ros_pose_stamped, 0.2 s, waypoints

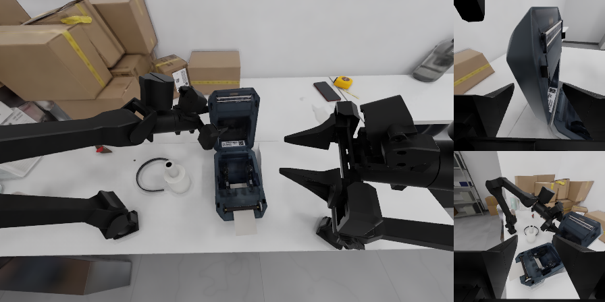R 58 -103 325, 27 92 -29, 96 -28 0, 60. L 276 38 198, 53 -74 -42, -83 -55 -8, 86. Camera -86 -12 532, 58 3 -81, 4 -100 -1
right_pose: {position: {x: 0.0582, y: -0.1030, z: 0.3253}, orientation: {x: -0.643, y: -0.483, z: -0.475, w: 0.357}}
right_gripper: {position: 0.0602}
left_pose: {position: {x: 0.2759, y: 0.0375, z: 0.1977}, orientation: {x: 0.730, y: -0.418, z: 0.490, w: 0.228}}
left_gripper: {position: 0.0860}

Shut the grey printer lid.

right_pose: {position: {x: 0.0591, y: -0.0984, z: 0.3205}, orientation: {x: -0.649, y: -0.488, z: -0.467, w: 0.350}}
right_gripper: {position: 0.0600}
left_pose: {position: {x: 0.2815, y: 0.0286, z: 0.1946}, orientation: {x: 0.727, y: -0.422, z: 0.493, w: 0.224}}
left_gripper: {position: 0.0857}
